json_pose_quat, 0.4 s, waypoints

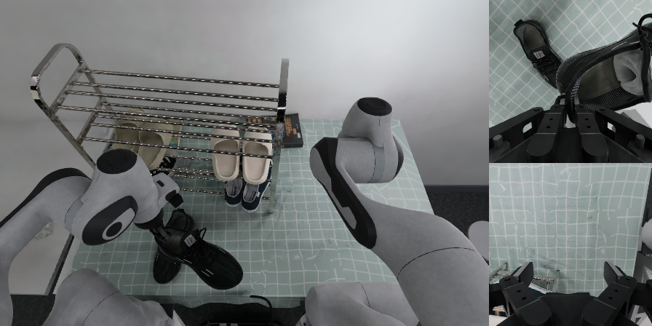R 339 -307 333, 1 0 -100, -100 0 -1, 85. L 192 202 331, -7 1 -100, -69 -72 4, 7. Camera -84 -36 1091, 55 0 -83, -2 -100 -1
{"right": {"position": [0.339, -0.307, 0.333], "rotation": [0.005, -0.706, 0.708, -0.002], "gripper": 0.085}, "left": {"position": [0.192, 0.202, 0.331], "rotation": [0.008, 0.926, -0.375, -0.036], "gripper": 0.007}}

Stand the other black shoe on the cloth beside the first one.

{"left": {"position": [0.214, 0.193, 0.316], "rotation": [0.019, 0.788, -0.615, -0.028], "gripper": 0.000}}
